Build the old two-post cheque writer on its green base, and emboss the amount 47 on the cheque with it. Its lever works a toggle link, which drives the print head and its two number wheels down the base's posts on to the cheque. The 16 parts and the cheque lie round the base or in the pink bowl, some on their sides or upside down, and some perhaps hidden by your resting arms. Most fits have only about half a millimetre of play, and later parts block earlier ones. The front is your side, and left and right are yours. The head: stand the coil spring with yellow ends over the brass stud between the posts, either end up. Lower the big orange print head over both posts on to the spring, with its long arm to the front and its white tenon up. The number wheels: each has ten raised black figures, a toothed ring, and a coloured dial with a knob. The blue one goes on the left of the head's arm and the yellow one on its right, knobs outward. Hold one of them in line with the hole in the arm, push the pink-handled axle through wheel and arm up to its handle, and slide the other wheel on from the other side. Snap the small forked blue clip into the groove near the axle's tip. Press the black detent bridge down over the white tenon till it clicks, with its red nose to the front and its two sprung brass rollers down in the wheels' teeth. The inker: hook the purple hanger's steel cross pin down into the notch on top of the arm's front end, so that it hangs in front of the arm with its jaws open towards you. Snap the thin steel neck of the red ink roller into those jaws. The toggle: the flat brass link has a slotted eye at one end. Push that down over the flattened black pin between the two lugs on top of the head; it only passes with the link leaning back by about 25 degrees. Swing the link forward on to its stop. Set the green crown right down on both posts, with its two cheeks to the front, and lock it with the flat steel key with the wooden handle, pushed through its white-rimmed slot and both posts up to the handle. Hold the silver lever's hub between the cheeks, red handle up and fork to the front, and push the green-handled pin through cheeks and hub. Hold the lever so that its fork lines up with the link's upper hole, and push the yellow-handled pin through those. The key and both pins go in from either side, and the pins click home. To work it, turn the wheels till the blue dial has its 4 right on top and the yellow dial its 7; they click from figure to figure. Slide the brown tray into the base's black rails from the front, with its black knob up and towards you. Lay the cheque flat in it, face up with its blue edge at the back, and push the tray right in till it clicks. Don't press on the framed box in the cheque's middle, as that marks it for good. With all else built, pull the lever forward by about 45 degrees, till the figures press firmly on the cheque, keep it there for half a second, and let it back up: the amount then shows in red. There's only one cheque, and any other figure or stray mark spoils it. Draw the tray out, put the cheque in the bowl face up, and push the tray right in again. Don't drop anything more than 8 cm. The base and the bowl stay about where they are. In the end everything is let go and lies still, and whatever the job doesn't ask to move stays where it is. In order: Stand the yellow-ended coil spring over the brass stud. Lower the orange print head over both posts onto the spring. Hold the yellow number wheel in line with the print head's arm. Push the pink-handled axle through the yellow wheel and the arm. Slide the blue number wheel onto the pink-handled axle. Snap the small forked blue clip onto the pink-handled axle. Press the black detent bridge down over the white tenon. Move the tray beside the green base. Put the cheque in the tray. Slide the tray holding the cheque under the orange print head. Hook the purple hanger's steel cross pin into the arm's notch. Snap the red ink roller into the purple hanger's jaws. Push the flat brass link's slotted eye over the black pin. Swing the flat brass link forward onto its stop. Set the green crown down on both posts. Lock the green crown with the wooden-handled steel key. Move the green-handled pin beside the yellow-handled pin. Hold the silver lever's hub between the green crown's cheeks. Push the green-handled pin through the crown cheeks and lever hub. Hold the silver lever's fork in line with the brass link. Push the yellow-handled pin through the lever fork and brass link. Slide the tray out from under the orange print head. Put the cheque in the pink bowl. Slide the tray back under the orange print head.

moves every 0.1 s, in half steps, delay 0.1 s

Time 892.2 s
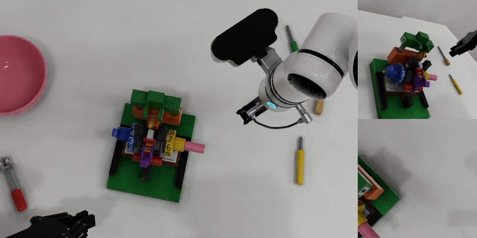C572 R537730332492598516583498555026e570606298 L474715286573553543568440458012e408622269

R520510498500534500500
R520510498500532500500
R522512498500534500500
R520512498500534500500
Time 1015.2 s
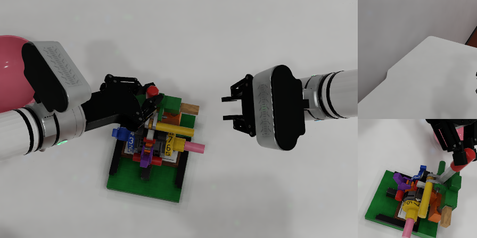C572 R524714328443580520491470595023e610630280 L498707331571556543556492418018e405639259

R530508503518488522500
R536508501518488524500
R540506502518490524500
R524510496507498515500
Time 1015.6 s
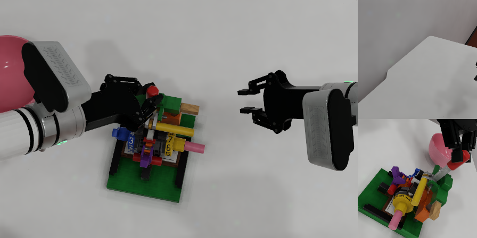C572 R531714331429565526486451586023e616642267 L498707331571556543556492418018e405639259

R516506496501498508500
R520498502507494507500
R526502504505498507500
R518504498503498506500
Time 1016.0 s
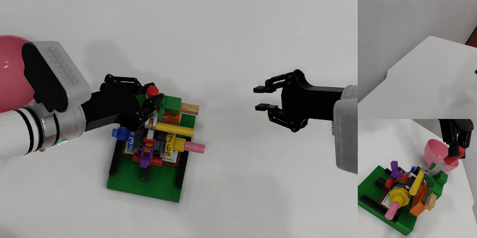C572 R536714332424559528487445582023e616648262 L498707331571556543556492418018e405639259

R514502499503498506500
R512502499502498504500
R512502501502498504500
R512500501504498504500
